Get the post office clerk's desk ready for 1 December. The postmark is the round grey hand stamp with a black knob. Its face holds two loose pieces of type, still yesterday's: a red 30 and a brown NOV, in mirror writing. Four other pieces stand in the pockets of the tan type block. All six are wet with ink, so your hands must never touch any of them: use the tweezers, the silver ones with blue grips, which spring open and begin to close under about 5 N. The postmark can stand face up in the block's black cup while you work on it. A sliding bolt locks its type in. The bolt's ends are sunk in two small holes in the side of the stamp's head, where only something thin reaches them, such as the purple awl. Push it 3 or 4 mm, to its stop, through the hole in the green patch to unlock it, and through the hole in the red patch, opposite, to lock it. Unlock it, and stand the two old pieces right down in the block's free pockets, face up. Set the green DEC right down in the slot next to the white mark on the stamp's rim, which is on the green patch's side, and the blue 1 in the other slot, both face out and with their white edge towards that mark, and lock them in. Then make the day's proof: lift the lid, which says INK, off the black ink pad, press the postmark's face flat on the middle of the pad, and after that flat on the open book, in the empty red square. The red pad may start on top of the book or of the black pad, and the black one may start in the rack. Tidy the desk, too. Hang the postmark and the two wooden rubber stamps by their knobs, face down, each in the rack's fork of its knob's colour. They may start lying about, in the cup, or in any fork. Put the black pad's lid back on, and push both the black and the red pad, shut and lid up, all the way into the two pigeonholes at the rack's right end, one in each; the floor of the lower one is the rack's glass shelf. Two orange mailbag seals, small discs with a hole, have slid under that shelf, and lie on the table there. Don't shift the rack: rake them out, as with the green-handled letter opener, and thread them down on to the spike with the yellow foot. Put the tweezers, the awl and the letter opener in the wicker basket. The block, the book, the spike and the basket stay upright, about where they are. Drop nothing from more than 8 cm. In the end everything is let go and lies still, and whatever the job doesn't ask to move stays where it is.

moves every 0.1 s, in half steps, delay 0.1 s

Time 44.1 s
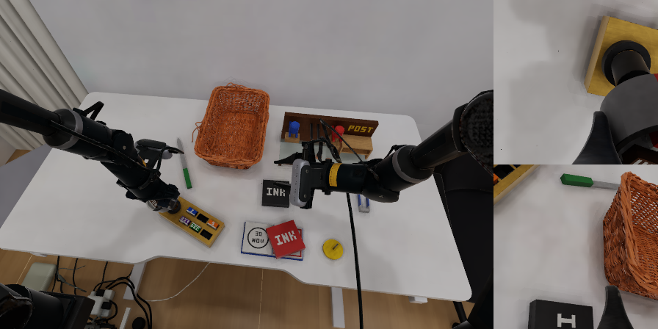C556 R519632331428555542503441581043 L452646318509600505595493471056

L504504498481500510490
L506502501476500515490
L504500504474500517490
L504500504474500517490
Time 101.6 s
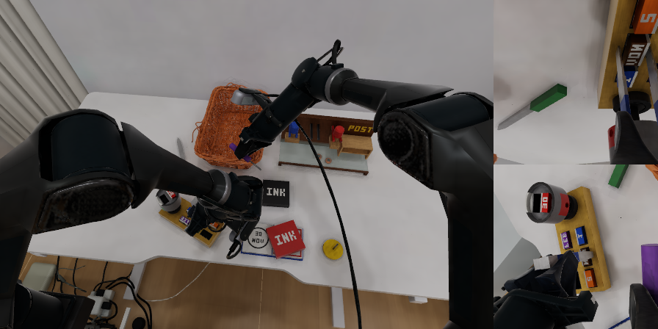C556 R498625339441579482555556563013 L473647315455582534444503417024

hold
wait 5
L502490498
L502482498
L493458493500490496500
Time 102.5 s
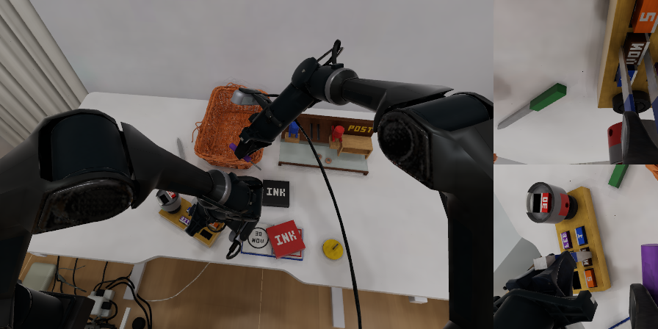C556 R498625339441579482554556563013 L472647315454582534444503417021

L485436490499478492500
L467438476496450480500
L452450465495426472500
L448464456494410466500
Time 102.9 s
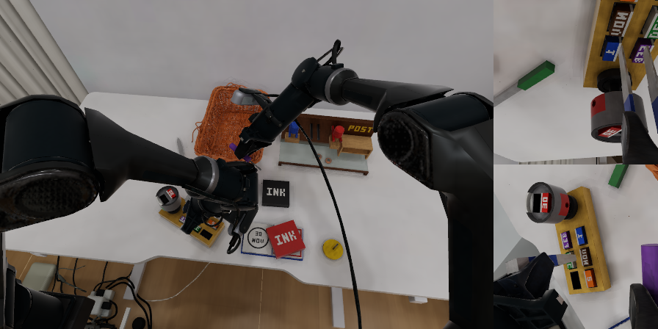C556 R498625339441579482554556563013 L469637311456586524463507407021

L454470451494404466500
L470474453496402466500
L485476455496402466500
L497480460496402468500
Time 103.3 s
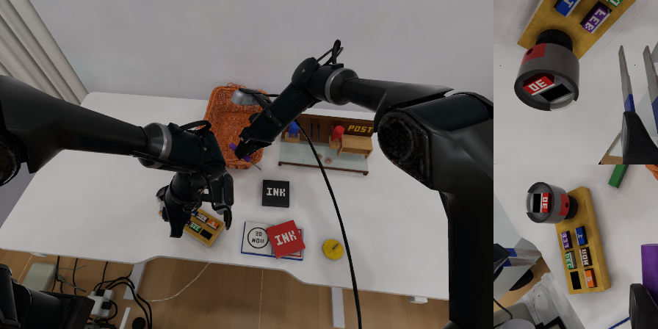C556 R498625339441579482554556563013 L461632303463593499518506402021

L504482463494400470500
L513486470493400475500
L517488476491400477500
L524492485487398479500
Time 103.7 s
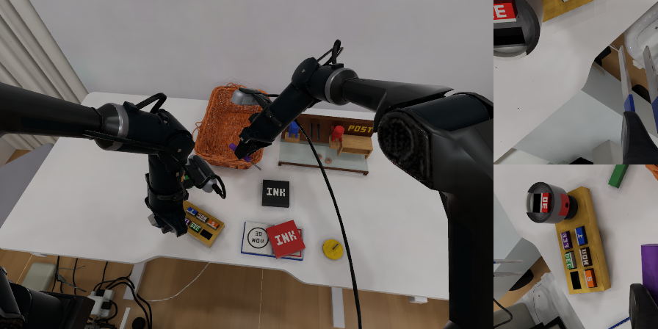C556 R498625339441579482554556563013 L461630297481596479568497427021

L527494493486398482500
L532498502484398486500
L533502510483398490500
L533508520479400492500
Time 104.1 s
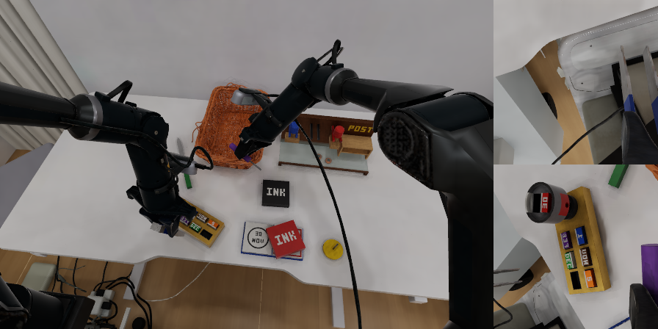C556 R498625339441579482554556563013 L465629295503594465596488475021

L531514525477400495500
L528522533473400497500
L527526539470400500500
L522532548468402502500
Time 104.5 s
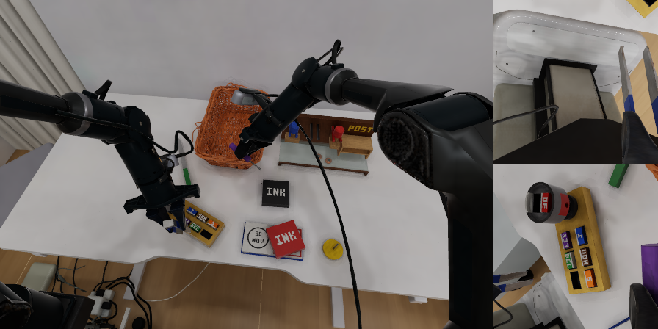C556 R498625339441579482554556563013 L469632299525588459594488531021

L518534552466402504500
L513538557468408504500
L509540557468414504500
L505540544480440504500
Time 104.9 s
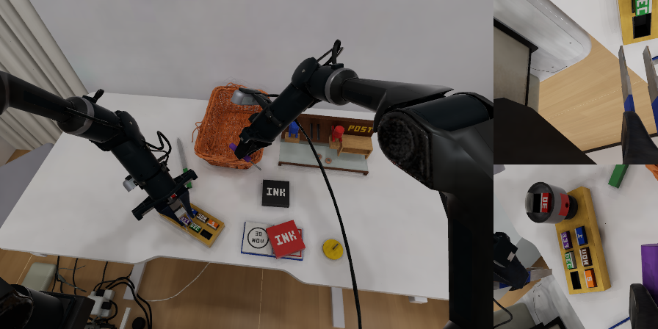C556 R498625339441579482554556563013 L471638306543580459567502575021

L504538530492464503500
L502528520502482504500
L501520512504490502500
L501514510504496502500
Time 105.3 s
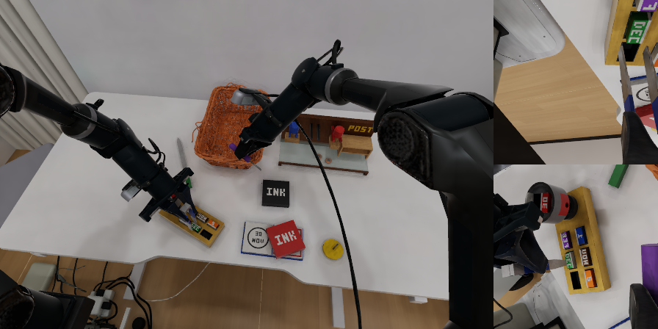C556 R498625339441579482554556563013 L471642309548580463554506584021

L501512508
L501510508
L503506508
L503506508
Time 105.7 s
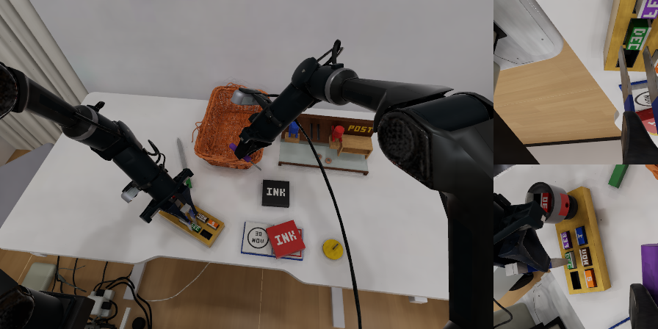C556 R498625339441579482554556563013 L471643309547580464554506584021

L503504508
L501504508
L501504508
L501502506
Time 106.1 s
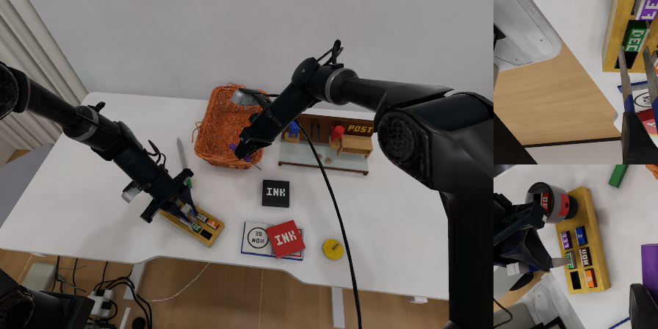C556 R498625339441579482554556563013 L471644309547581465553506584021

L500500504
L500500504
L500500504
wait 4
L502502502
L502502502502500502500
L502504500
L504506498504502502500
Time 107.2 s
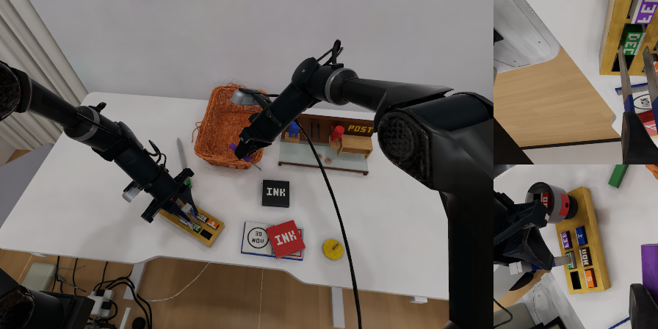C556 R498625339441579482554556563013 L471644310547581466553505584021

L504504498
L502504496
L499504494
L499504492
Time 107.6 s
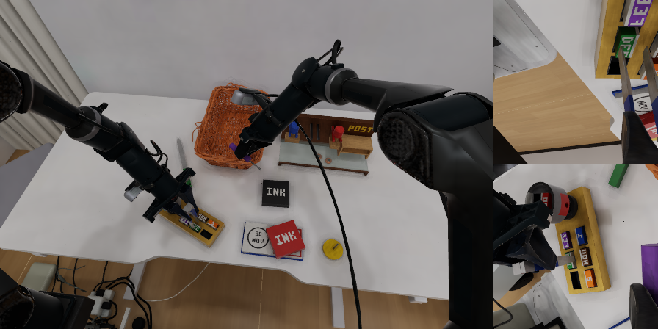C556 R498625339441579482554556563013 L471645311547582467554503584021

L499504492500500502500
L499504492
L499506490
L499506488
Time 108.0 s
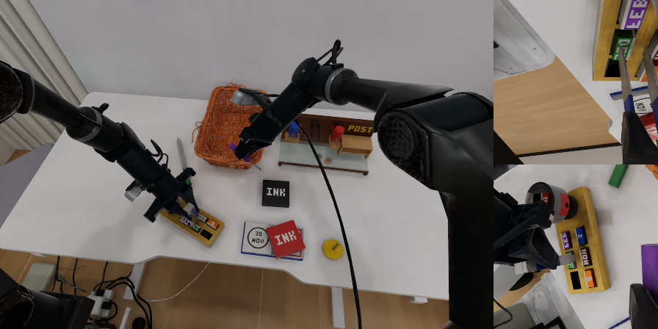C556 R498625339441579482554556563013 L472645311547582468554503584021

L499508490
L499508490
L499508490
L497508490
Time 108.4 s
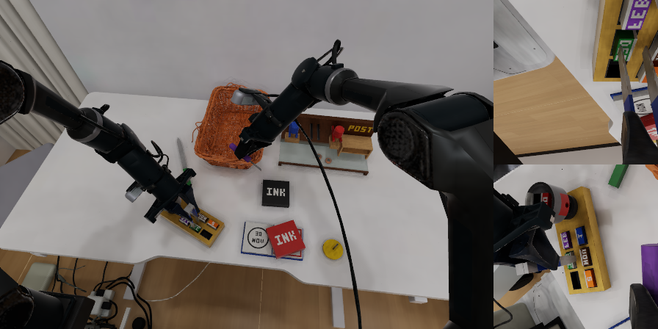C556 R498625339441579482554556563013 L472646311547582468553502584021

L497506490
L497506490
L497508490
L497506490
L497506492
L497506494
L498506496
L498504496
L498504496
L498504496
L498504496
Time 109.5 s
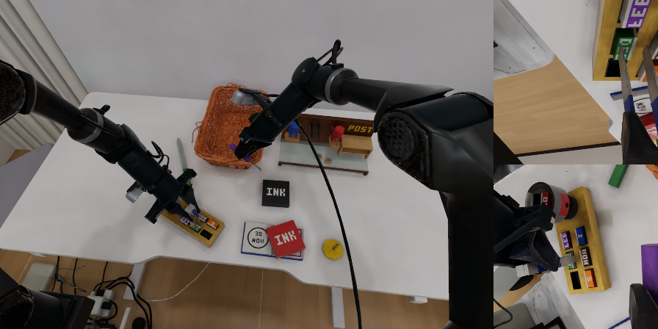C556 R498625339441579482554556563013 L472646310547582468554502584021

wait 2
L498494498
L498486498
L496480496502500498500
L493474495503498494500
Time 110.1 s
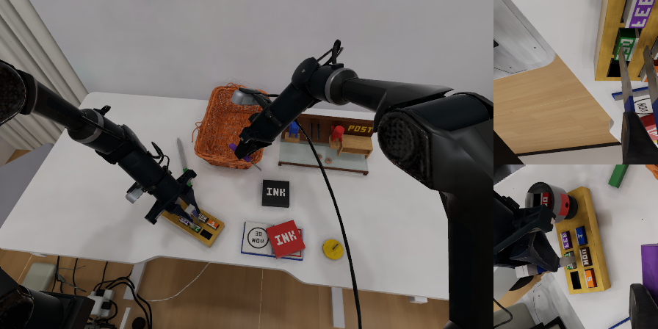C556 R498625339441579482554556563013 L472646309546582467553504584021

L494468499507498489500
L498462500508498483500
L500462500506496481500
L505462505508496481500
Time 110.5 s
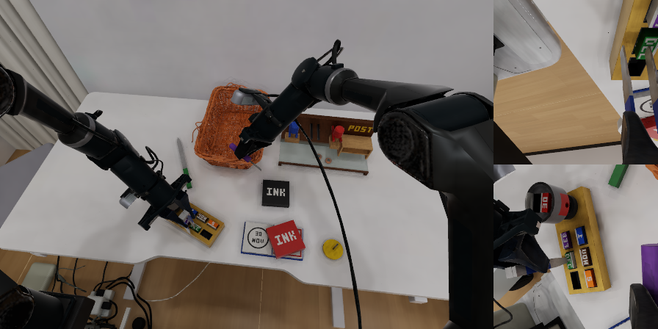C556 R498625339441579482554556563013 L469645306548581468554502584021

L510462515506496483500
L512466517507498487500
L512468517505498489500
L512470517505498489500
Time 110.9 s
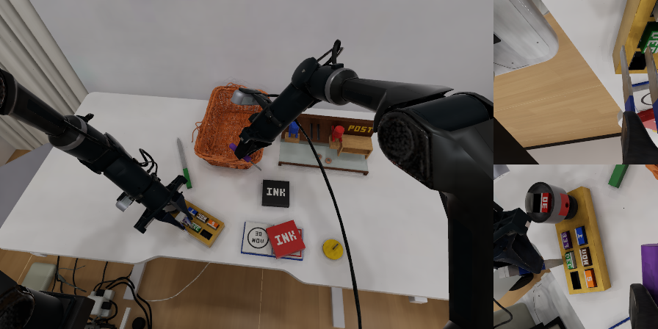C556 R498625339441579482554556563013 L469644305551580469553499585021

L512474517503498490500
L514476516503498492500
L512484515503498494500
L512490517504498496500
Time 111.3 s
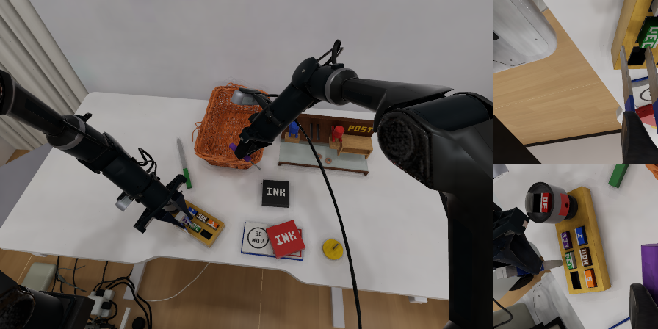C556 R498625339441579482554556563013 L469643305552580469553498585021

L510494517504498496500
L510496517
L510498517
L510498519504500500500
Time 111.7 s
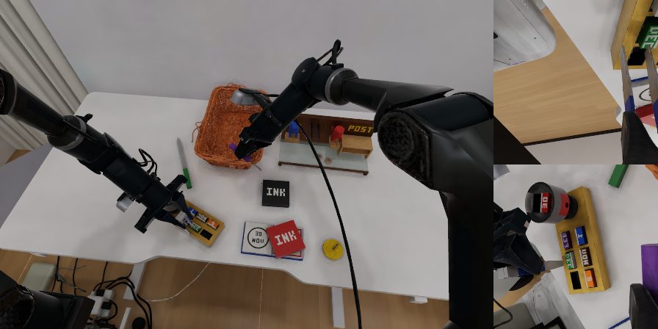C556 R498625339441579482554556563013 L469644305553579469553498585021

L511498521
L511496521
L508496519
L506496517
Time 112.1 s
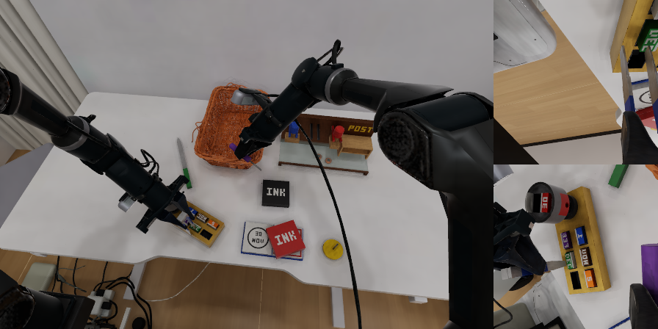C556 R498625339441579482554556563013 L470645306552580469553499585021

L506494517
L508492519
L508492519
L508492519
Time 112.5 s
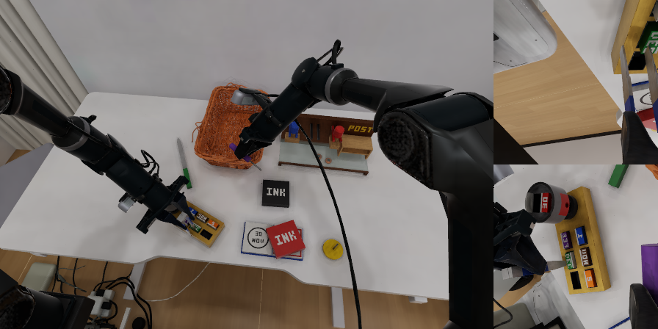C556 R498625339441579482554556563013 L470645306552580469553499585021

L506494515
L505494507
L502496504
L502496502
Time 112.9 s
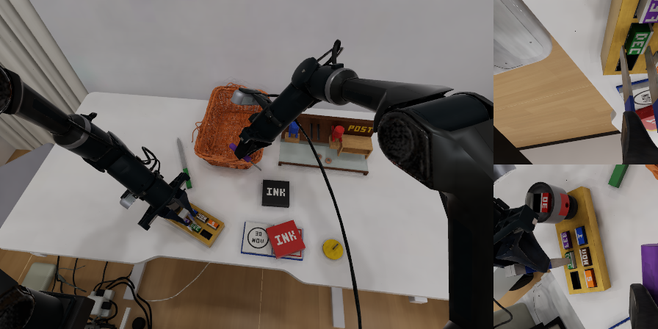C556 R498625339441579482554556563013 L470645308552580470553497585021

L502496502
hold
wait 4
L502500502500500502500
L502502504
